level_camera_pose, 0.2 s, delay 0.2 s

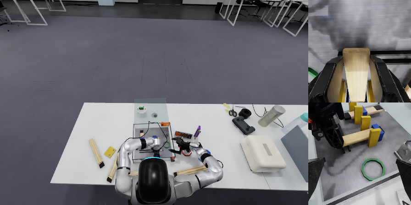R 138 922 398, -83 47 30, 34 0 94, 79. L 29 995 378, -2 99 10, -100 -1 -6, 28. Camera 1027, 1 76 65, 100 -2 0
R534730349417547530534500594079 L507749344498599510400499494028

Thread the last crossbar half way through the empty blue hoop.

R535730349417547530534500594080 L507748347499600510400500493000
